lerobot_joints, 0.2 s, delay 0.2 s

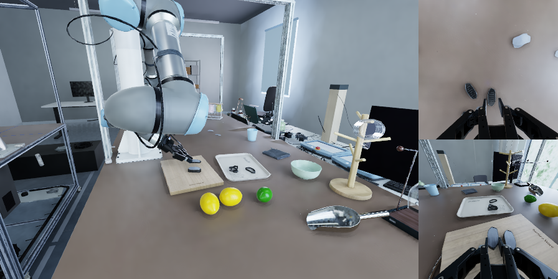R joints -12 -91 121 -113 36 137, 240 -339 62, 77 -23 -59, -29 -96 0, 28. L joints -36 -96 -105 -109 -114 -89, 387 374 45, 0 0 -100, 43 -90 0, 34. Camera 49 -1247 464, 29 91 -31, 95 -31 0
{"right_j1.pos": -12.3, "right_j2.pos": -90.9, "right_j3.pos": 120.8, "right_j4.pos": -113.3, "right_j5.pos": 35.8, "right_j6.pos": 136.6, "right_grip.pos": 32, "left_j1.pos": -36.3, "left_j2.pos": -96.4, "left_j3.pos": -104.9, "left_j4.pos": -109.2, "left_j5.pos": -114.4, "left_j6.pos": -88.9, "left_grip.pos": 38}

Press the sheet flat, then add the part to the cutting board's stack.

{"right_j1.pos": -13.2, "right_j2.pos": -92.6, "right_j3.pos": 122.3, "right_j4.pos": -116.0, "right_j5.pos": 35.5, "right_j6.pos": 140.1, "right_grip.pos": 0, "left_j1.pos": -36.3, "left_j2.pos": -96.4, "left_j3.pos": -104.9, "left_j4.pos": -109.2, "left_j5.pos": -114.4, "left_j6.pos": -88.9, "left_grip.pos": 39}
